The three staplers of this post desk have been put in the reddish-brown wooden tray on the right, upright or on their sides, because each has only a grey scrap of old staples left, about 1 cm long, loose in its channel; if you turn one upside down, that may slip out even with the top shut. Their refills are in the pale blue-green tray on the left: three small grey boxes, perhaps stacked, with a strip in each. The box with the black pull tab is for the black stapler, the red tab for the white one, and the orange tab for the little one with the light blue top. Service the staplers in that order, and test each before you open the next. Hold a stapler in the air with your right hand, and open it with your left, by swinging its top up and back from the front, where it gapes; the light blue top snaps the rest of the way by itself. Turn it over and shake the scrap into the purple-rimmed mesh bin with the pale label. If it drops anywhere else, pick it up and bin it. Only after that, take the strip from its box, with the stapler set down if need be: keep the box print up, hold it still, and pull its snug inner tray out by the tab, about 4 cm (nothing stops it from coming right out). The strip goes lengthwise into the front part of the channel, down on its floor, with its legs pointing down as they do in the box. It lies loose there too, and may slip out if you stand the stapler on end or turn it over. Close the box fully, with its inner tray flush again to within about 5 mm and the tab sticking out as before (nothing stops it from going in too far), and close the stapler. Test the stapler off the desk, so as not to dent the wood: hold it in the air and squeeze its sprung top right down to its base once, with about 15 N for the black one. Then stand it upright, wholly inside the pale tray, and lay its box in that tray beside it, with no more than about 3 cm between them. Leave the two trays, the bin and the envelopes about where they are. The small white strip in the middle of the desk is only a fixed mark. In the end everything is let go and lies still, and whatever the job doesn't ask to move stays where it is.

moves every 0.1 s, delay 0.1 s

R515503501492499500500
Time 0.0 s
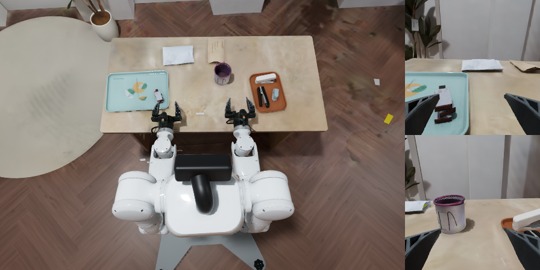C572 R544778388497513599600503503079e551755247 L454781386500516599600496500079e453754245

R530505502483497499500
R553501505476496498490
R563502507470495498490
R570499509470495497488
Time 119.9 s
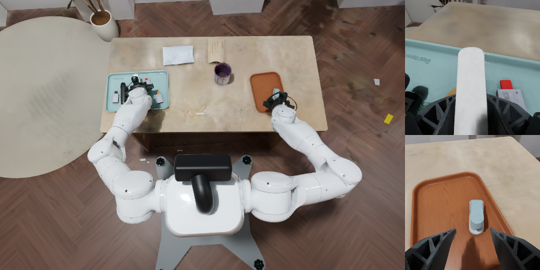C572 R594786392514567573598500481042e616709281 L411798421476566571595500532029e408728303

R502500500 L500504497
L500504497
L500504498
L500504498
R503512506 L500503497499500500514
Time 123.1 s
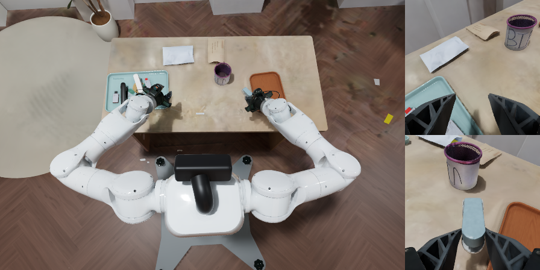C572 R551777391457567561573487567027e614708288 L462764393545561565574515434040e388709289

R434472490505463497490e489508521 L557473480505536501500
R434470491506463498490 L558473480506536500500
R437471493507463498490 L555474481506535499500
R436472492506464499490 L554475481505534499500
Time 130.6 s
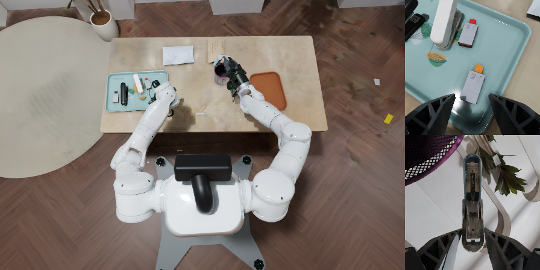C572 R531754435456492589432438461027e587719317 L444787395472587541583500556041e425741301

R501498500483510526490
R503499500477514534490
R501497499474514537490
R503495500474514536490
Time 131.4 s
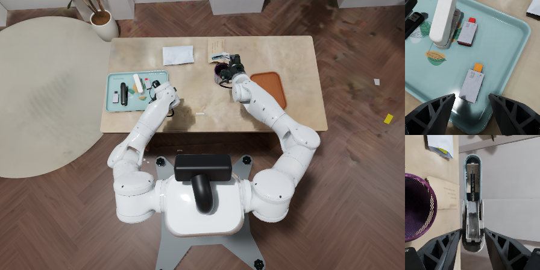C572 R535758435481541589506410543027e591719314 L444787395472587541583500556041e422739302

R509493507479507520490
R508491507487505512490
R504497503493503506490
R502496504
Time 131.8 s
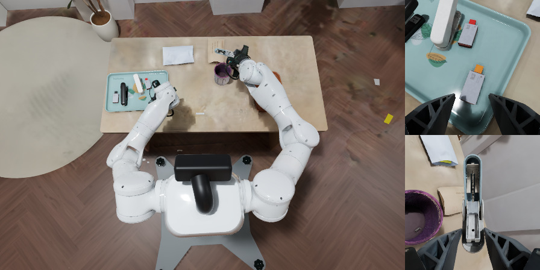C572 R539756437475560576531430565027e589716317 L444787395472587541583500556041e422738302

R500499502
hold
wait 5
R494506483494498505490 L498508500500511499500
R487512466487495511490 L495516501500522499500
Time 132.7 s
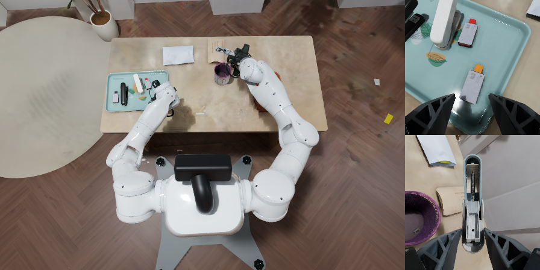C572 R538756436474561575532432566027e589716317 L444787396474587543584499554041e421738302

R483525451481493515490 L490525502499523501500
R481533444479492517490 L492529505499521501500
R481541442478491518490 L493524504499511501500
R482544444478492517490 L493516504
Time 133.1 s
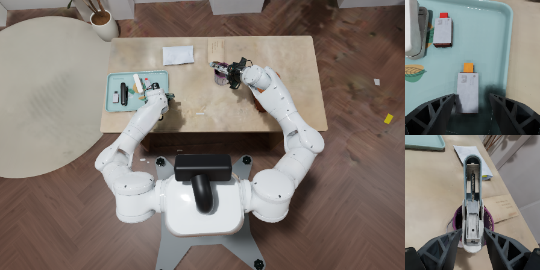C572 R529766416452570553536461585027e593719311 L442797398488587548597499526041e413735298

R485549448479493516490 L499507504500500500482
R485552451481494515490 L501503501500500500482
R491550466487496510490 L501500500500500500488
R494545480492498505490 L501500500500501500492
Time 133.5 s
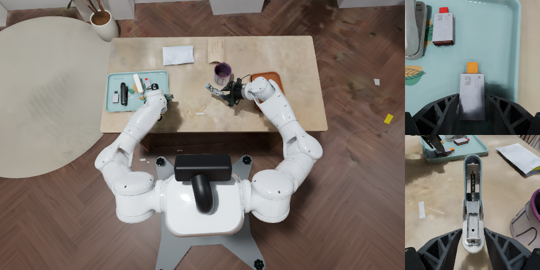C572 R523785396432568528532494594027e593725307 L440800399488587548597500526031e413735299

R498535491496499502490 L501500500500501500492
R499529495 L501500500500500500492
R501521498e490510499
R500516498e492508499
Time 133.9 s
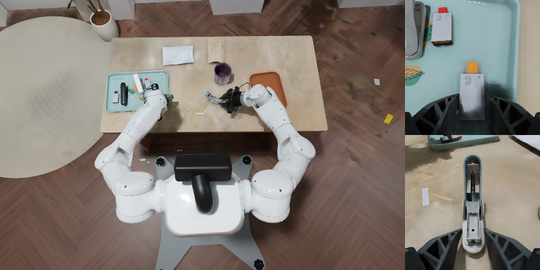C572 R522799393430567523530499595027e589729307 L440800399488587548597500525031e413735299

R499507499
R500504499
R500503498
R500503498
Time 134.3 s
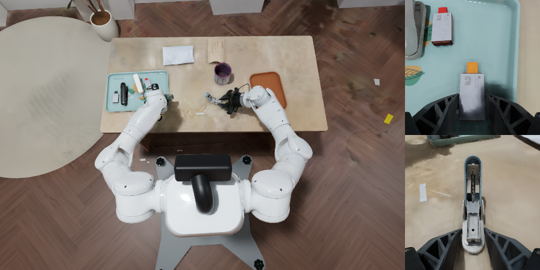C572 R521800393429566523531499595027e587731307 L441800399488587548597500525031e413735299

R500503498
R500503498
R500503498
R500503498
R500502498500500500516 L499490500
R500501498500500500516 L499480500
R505494497499500500512 L508471495501513500490
R509487498 L518467488501526500490
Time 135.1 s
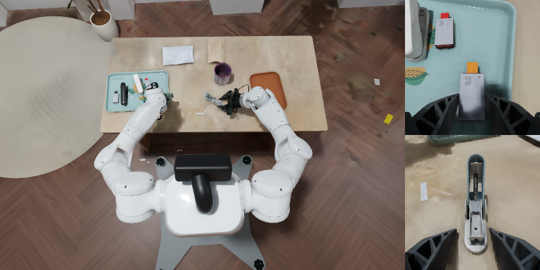C572 R522800392429567523531500595042e589730305 L442793398492587549598499518031e409733298

R503474488501498500500 L526482480500537501490
R493465477501496500500 L532498476500544501490
R472474466501494500500 L532507471499545501490e471463500
R456487460501492500500 L531507470499546501490e477460508
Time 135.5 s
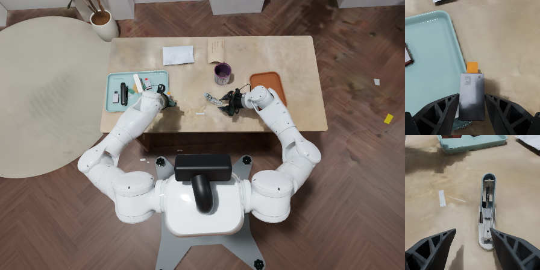C572 R520791386429567521528500596042e594729302 L454789391517586548595499468030e400725295

R448501454500490501492 L531507470500548502490
R451508457500491501492 L532508468500550502490
R462512467500493501486 L531508467499552502490e503477523
R474511477500495501490 L529508470499550502490
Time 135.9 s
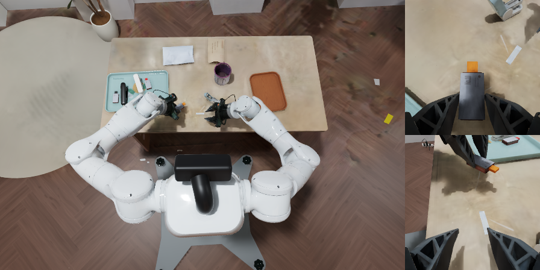C572 R502792369427567513517499599033e594731299 L468791379543586528555500416030e396713301

R489506490500498500495 L528509474499546502490
R495500496 L527509476500543501490
R500498501 L516516485500527501490
R500498501 L506522494500512501490
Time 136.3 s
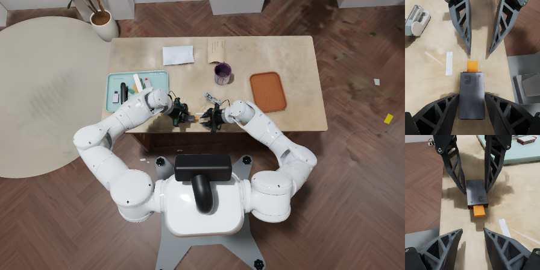C572 R497795365427567510514500599026e592733298 L482795368551586496490501400030e403710311

R500498501 L499520497499505501490
R500498501 L499515497
R500498501 L498508499
R500499502 L498504499
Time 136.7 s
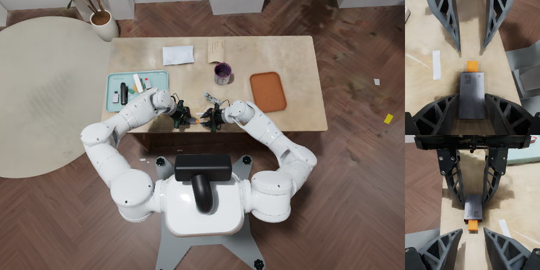C572 R497794365427567510514500599026e592733298 L482800367550586493486500401030e406712314

L498503499
L498503499
L498503499
L498502499
L498502499
L498502499
L498503499
L498502499
R494508500 L498502499
R488517501 L498502499
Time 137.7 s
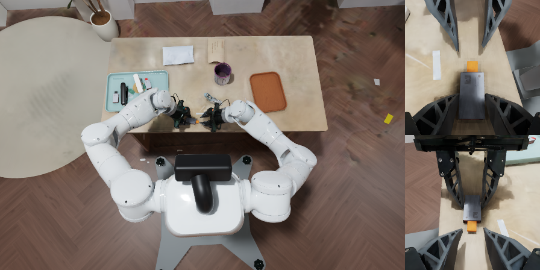C572 R497795366427567511514499599026e591734299 L482801367550586493486500401031e406712314

R486518499 L498502499
R489514499 L498502499
R494508499 L498502499
R499504499 L498502499
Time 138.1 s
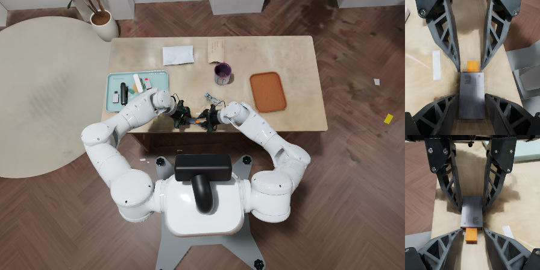C572 R492800366426567511514499599026e587736300 L482801367550586493486500401031e406712314

R501501499500500500482 L498502499
R500501499500500500482 L498502499
R500501499499500500491 L498502499
L498502499
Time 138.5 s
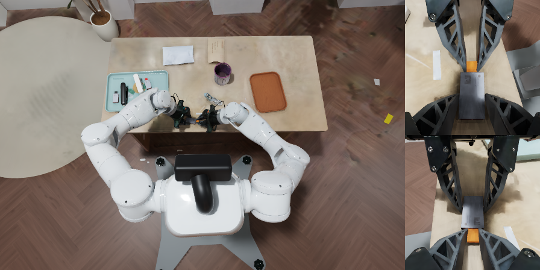C572 R492800366426567510514500599012e587736300 L482801367550586493486500401031e406712314

L498502499
L498502499
R507501498500500500505 L498502499
R513501497 L498502499
R519500497 L498502499
R520500497 L498502499
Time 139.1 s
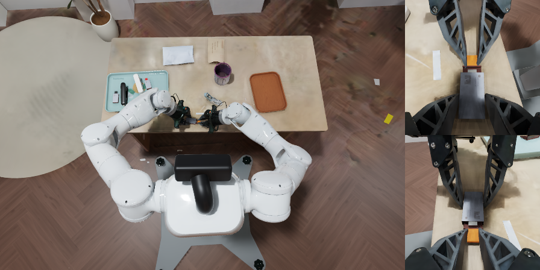C572 R496800365426567510514500599012e589735299 L482801367550586493486500401031e406712314

R519500497 L498502499
R517500497 L498502499
R510500498500500500514 L498502499
R503500499500500500510 L498502499
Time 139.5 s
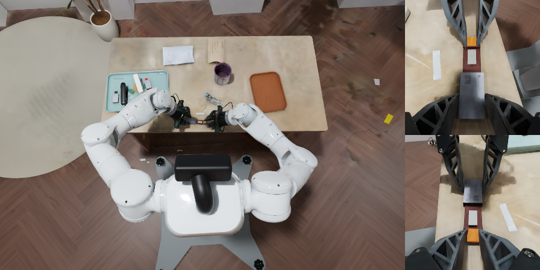C572 R502800364426567511514500599017e593734297 L482801367550586493486500401031e406712314

R500499499500500500505 L498502499
L498502499
L498502499
L498502499
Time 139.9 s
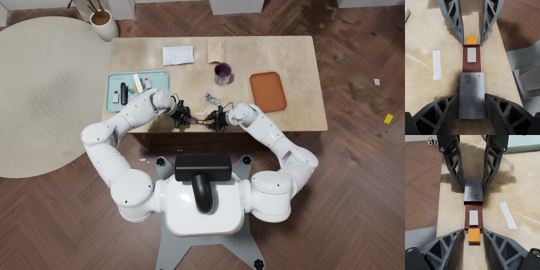C572 R502800364426567510514500599023e593733296 L482801367550586493486500401030e406712314

R500495500 L498502499
R500491500 L498502499
R498489501500500498500 L498502499
R496489502500500496500 L498502499
R496492501 L498502499
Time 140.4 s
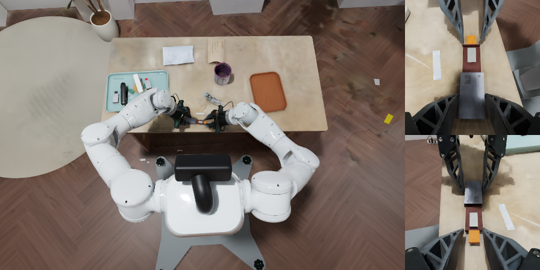C572 R502797364429569511515500599023e594733297 L482801367550586493486500401030e406712314

R497496500 L498502499
L498502499
L498502499
L498502499
L498502499
L498502499
L498502499
R491504501499499500500 L498502499
R484508502499498500500 L498502499
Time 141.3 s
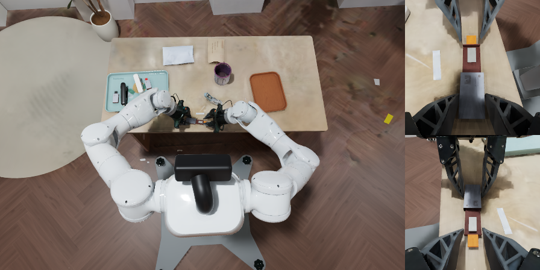C572 R500796365429570510514500599023e593733298 L482801367550586493486500401030e406712314

R487509501 L498502499
R493508501 L498502499
R498505501 L498502499
R499502501 L498502499
